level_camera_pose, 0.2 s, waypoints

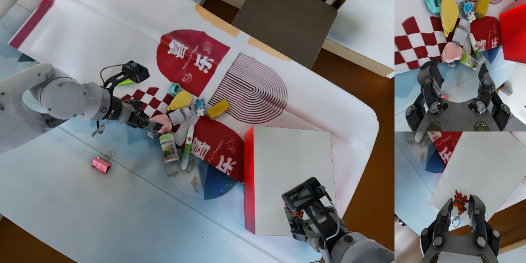R 225 599 -40, -25 87 43, 87 1 49, 36. L -128 657 183, 55 83 2, 71 -46 -54, 83. Camera 754, 0 97 22, 100 0 0
R556650240475587543587501549036 L468664296555583502571454446083

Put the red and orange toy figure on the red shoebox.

R564650242476586545588500547029 L470666297549587502573460444084
